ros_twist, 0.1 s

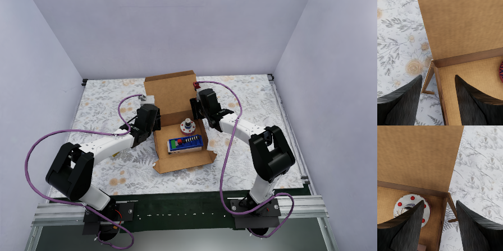R 433 -86 120, 77 30 -56, 35 -94 -1, 45. L 386 137 101, 82 0 -57, 0 -100 0, 46. Camera -144 -28 913, 53 -1 -85, -3 -100 -1

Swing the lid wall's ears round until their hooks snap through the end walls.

right_twist: {linear: {x: 0.007, y: 0.003, z: 0.016}, angular: {x: 0.05, y: -0.06, z: -0.01}}
right_gripper: {position: 0.046}
left_twist: {linear: {x: 0.000, y: 0.000, z: 0.000}, angular: {x: 0.00, y: 0.00, z: 0.00}}
left_gripper: {position: 0.046}
